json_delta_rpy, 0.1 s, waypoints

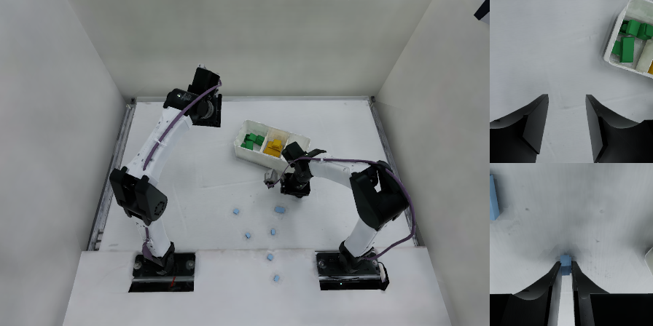R 252 -165 19, 1 17 -98, 100 -4 0, 10. L 408 158 264, 64 -1 -77, -8 -100 -5, 44. Camera -179 38 963, 52 0 -86, -1 -100 0

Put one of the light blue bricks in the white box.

{"right": {"position": {"x": -20.3, "y": -5.2, "z": 55.7}, "rotation": {"roll": 0.9, "pitch": 4.8, "yaw": -2.4}, "grip": 0.00}, "left": {"position": {"x": 0.2, "y": -0.1, "z": 0.0}, "rotation": {"roll": 0.1, "pitch": 0.0, "yaw": -0.1}, "grip": 0.47}}
